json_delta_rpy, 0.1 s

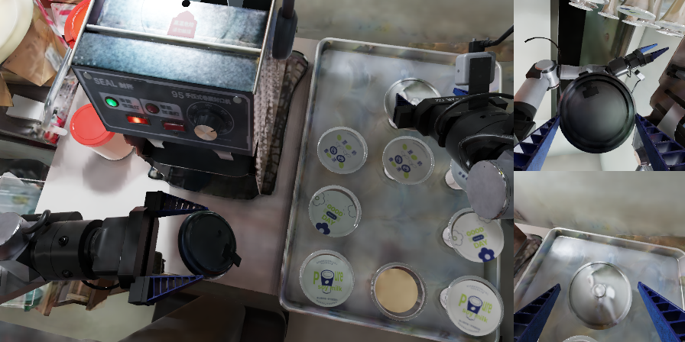R 517 -398 143, 76 21 -62, 26 -97 0, 102. L 187 -68 226, 22 -97 7, 95 20 -25, 96. Camera 186 -174 710, 24 9 -97, 18 -98 -5

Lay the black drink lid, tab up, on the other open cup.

{"right": {"grip": 1.00}, "left": {"position": {"x": -0.7, "y": -1.6, "z": 0.1}, "rotation": {"roll": -0.1, "pitch": 0.4, "yaw": -0.1}, "grip": 0.86}}
